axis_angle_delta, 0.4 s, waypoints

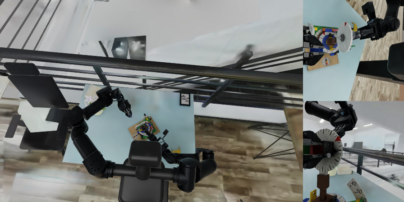R 285 37 279, 66 74 -7, 3 -12 -99, 18. L 376 154 327, -56 -43 -71, -47 87 -15, 8. Camera 72 -22 1427, 37 1 -93, 8 -100 2

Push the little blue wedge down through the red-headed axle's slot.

right rotation: 0.16 -0.99 0.01 0.1; gripper: 0.0
left position: -3.1 -6.5 2.3; rotation: -0.41 0.91 0.09 15.5; gripper: 0.0
